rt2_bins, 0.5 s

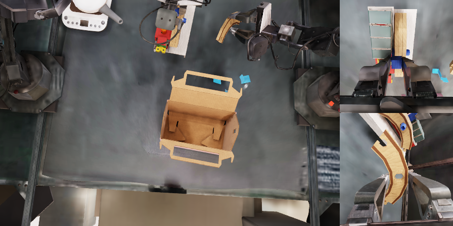R 194 -150 117, 37 84 -40, 56 14 82, 34. L 197 22 158, 1 -2 -100, -14 -99 2, 17. Camera -259 20 928, 20 0 -98, 6 -100 1

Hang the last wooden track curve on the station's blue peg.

0 120 154 135 141 69 170 255 128 128 128 128 128 128 255
